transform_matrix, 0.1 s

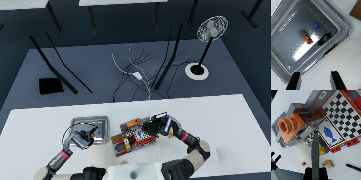R 340 -100 262, 21 51 -84, -40 -73 -55, 8. L 346 344 169, 35 0 -94, -66 -71 -25, 46. Camera -96 -14 1426, 57 -3 -82, -8 -100 -2
right matrix: 0.891 -0.404 0.207 0.340 -0.451 -0.733 0.509 -0.100 -0.054 -0.547 -0.835 0.262; gripper: 0.008
left matrix: 0.665 -0.660 0.348 0.346 -0.705 -0.709 0.004 0.344 0.244 -0.248 -0.937 0.169; gripper: 0.046

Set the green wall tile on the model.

right matrix: 0.916 -0.344 0.207 0.332 -0.400 -0.743 0.537 -0.089 -0.031 -0.574 -0.818 0.274; gripper: 0.000
left matrix: 0.665 -0.661 0.348 0.346 -0.706 -0.708 0.004 0.344 0.244 -0.248 -0.938 0.169
